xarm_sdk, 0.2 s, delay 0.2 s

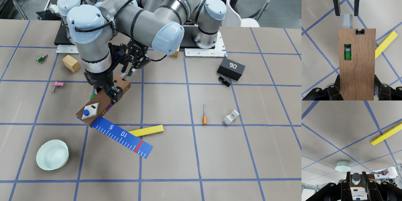R 424 -62 230, 58 -42 -70, 58 81 0, 27. L 542 -127 231, 1 -1 -100, 58 81 0, 63. Camera 891 -2 803, -51 5 -86, 1 100 5
right.set_servo_cartesian([423.8, -62.2, 229.8, 180.0, 45.7, 144.3])
right.set_gripper_position(266)
left.set_servo_cartesian([542.5, -127.2, 231.1, 179.9, 1.0, 144.5])
left.set_gripper_position(613)

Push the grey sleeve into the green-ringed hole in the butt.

right.set_servo_cartesian([419.2, -58.2, 223.6, 179.9, 45.7, 144.3])
right.set_gripper_position(0)
left.set_servo_cartesian([542.7, -127.4, 231.2, 179.9, 1.0, 144.5])
left.set_gripper_position(222)
